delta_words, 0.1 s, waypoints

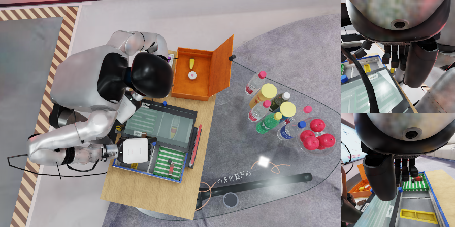R -99 1135 212, 10 88 47, 99 -12 1, 14, tips 6 99 210, -9 157 198, -14 78 131, -32 79 122, -52 87 115. L -206 1159 340, -32 83 46, 82 0 58, 29, tips -57 -96 195, -71 -171 185, -50 -79 119, -66 -79 108, -83 -83 96. Camera 1457, 0 96 27, 100 0 0

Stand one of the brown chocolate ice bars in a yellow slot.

R left 34 down 10 near 25 tipnear 9 cw 9 tipleft 3 close 14t500500500i500500500l500500500 L right 0 tipaway 0 open 7t500498500i500501500
